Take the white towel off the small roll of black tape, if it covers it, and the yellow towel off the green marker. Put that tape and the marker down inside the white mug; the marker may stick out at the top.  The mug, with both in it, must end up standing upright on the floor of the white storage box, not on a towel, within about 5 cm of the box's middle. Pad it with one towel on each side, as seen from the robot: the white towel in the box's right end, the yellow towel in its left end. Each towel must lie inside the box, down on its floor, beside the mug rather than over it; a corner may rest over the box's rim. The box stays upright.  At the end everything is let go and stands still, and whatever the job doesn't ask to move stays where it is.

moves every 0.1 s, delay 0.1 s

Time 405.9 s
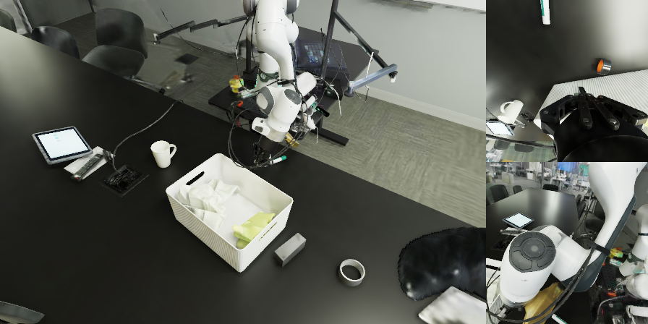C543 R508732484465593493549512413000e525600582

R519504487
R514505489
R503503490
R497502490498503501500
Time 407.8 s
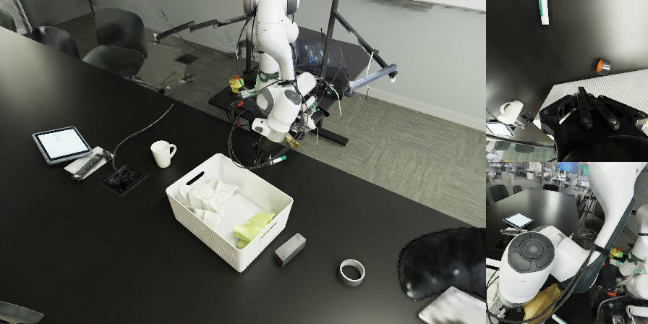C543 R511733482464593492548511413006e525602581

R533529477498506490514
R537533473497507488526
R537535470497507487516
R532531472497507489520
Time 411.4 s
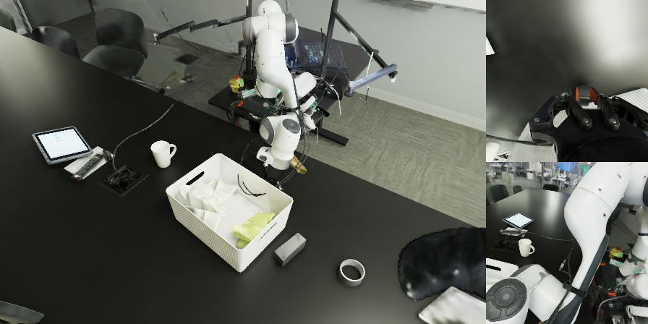C543 R524759470479597492539501408046e525623568

hold
R500500500500501500460
R499500500500502500460
R499500500500502499460
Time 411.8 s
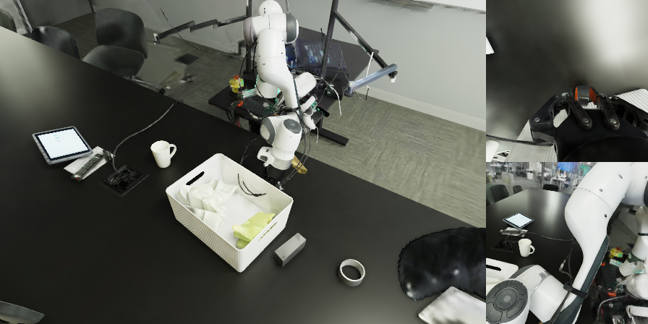C543 R524759470479597491540501408039e525623568

R499500500500501499466
R500500501500501499476
R500500501500501499479
R500500501500500499479
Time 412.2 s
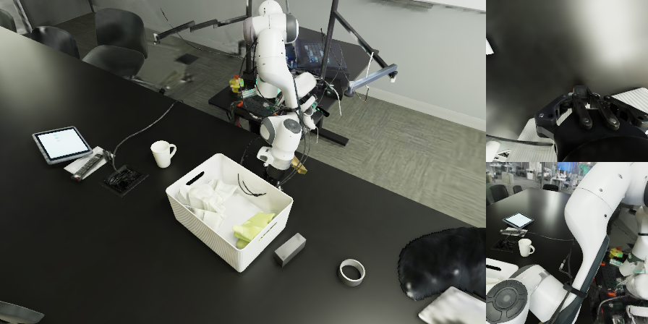C543 R524759470479597491539500408021e525623568

R500500501500500499479
hold
hold
R502500501
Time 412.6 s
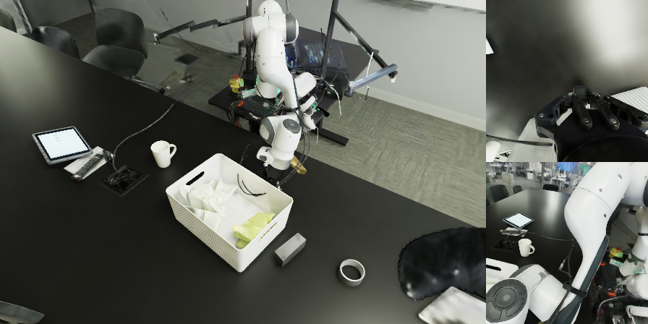C543 R523759470478597491538500408021e525623568

R503500501
R503501501
R502500501
R502500501
R501500502
hold
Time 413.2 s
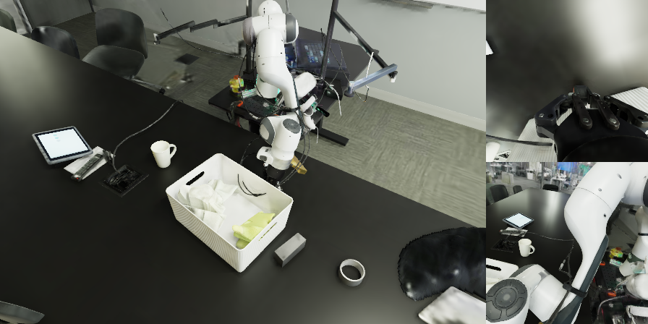C543 R524759470479597491538500408021e525623568

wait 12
R501498502
R501496502
R501494501
R502492501
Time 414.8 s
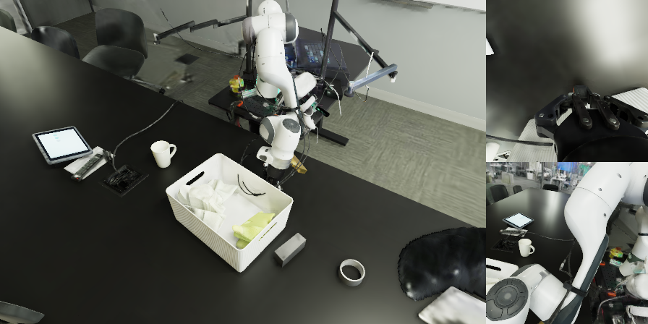C543 R524759470479597491539500408021e525623568

R501492500
R501492499
R500492497
R499492497
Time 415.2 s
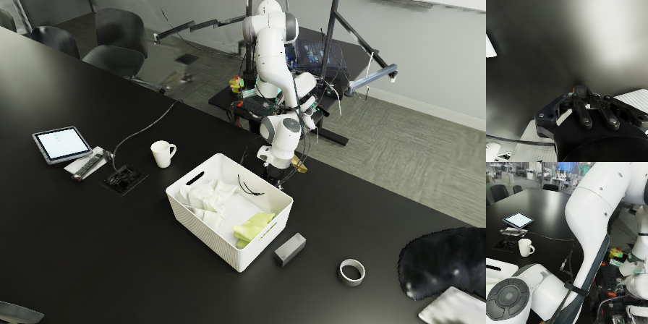C543 R524759471480598492539500408021e525622568

R499492497
R499494498
R499497499
hold
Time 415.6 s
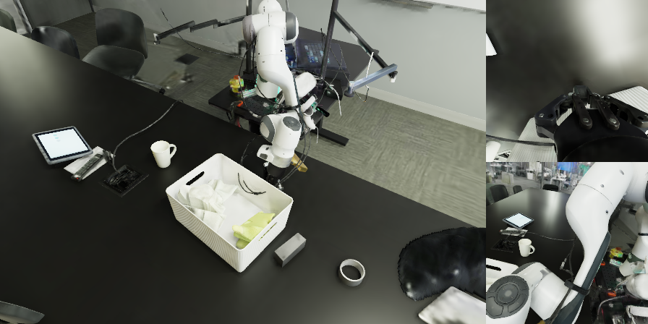C543 R524757470480597491539499408021e525621568

hold
hold
hold
hold
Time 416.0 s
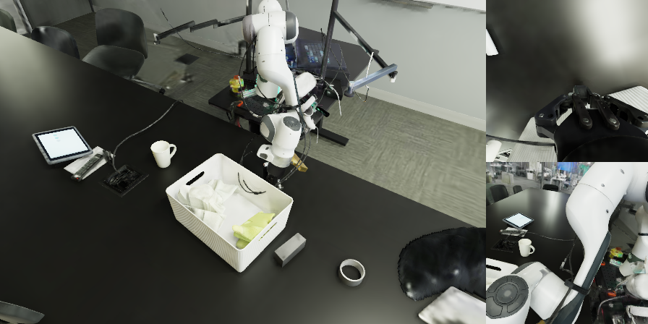C543 R524757471479597491539500408021e525621569

hold
R501488502
R503475505500499500490
R503457511501497500490
R502444516501497500490
R492440526501495499490
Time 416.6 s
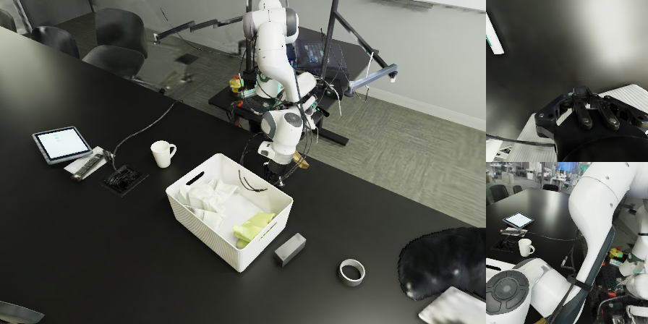C543 R525751471480598491540500408021e525617571

R481441535501494498490
R464453545502492498490
R452464552502491497490
R445474555502490497490
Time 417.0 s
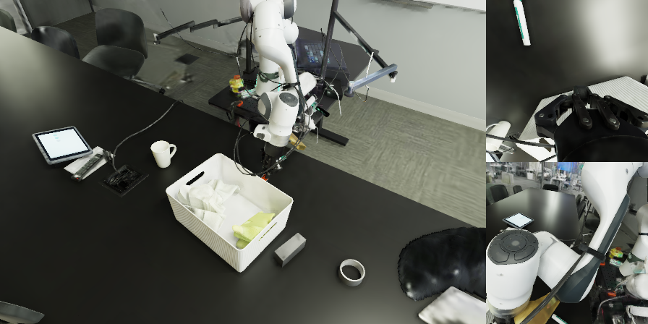C543 R520734478482598492546501411021e522604580

R443480554501490496490
R444482552500489496490
R445483549499489496490
R445482545499489497490
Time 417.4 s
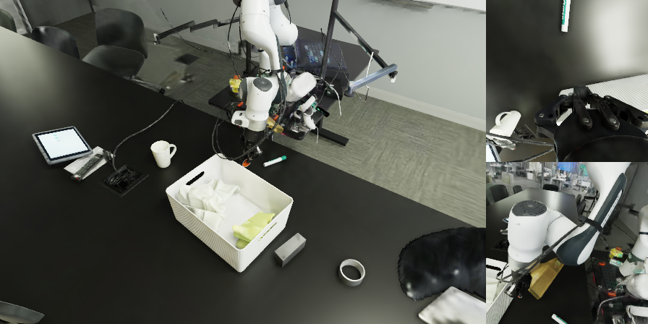C543 R501729494486599495555504416021e514594592

R444482542499490497490
R441483538498491497490
R439484533498491498490
R435486528498492498490
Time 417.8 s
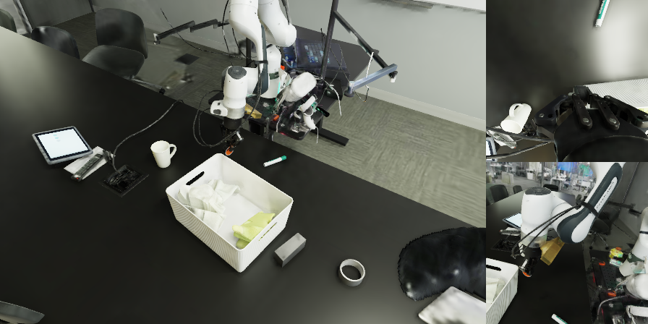C543 R482725508490599496563503422021e509589601

R433488524497492499490
R431491518498493499490
R430493514498494499490
R427494507498495499490
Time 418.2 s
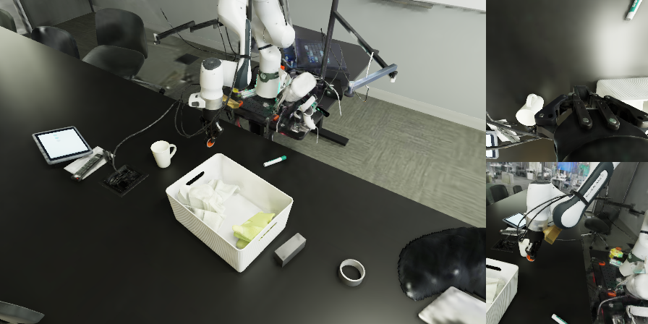C543 R461723519493600496569502427021e504588607

R424497502498496499490
R421501498499497499490
R418504496499497499490
R416507495
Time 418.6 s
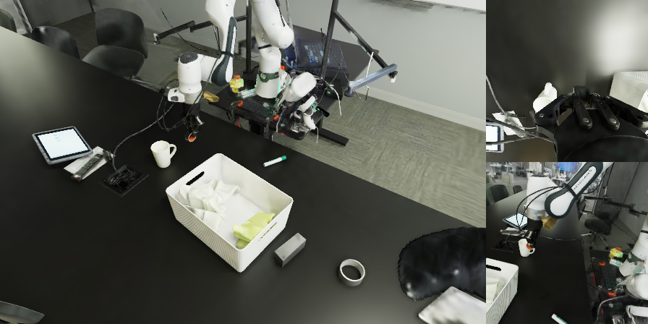C543 R441720524494600495572501431021e497590610

R414508494499497499490
R419508494
R423508494500498499490
R437508493
